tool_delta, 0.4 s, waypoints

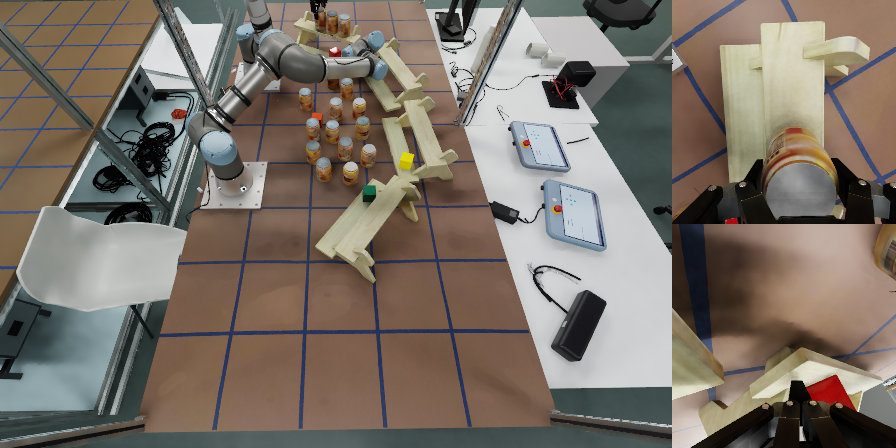R 45 944 1554, -43 67 61, -90 -29 -31, 0. L -93 810 1741, -1 100 0, 50 1 87, 65. Camera 1005, -1 87 49, 100 1 0

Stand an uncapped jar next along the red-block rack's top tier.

R504500501500501500501 L501502504500500500460
